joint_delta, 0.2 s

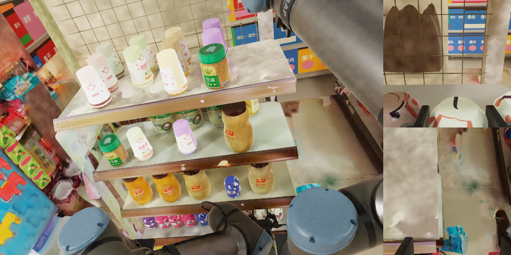R joints -72 -55 -112 -78 82 15, 378 -309 937, 47 -1 -88, 0 -100 2, 88. L joints -138 -219 -45 66 139 -13, 434 -133 83, 99 2 -17, 2 -100 0, 61. Camera -287 -150 1231, 75 22 -62, 8 -97 -24

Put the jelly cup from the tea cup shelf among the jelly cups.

L503499503497497502459
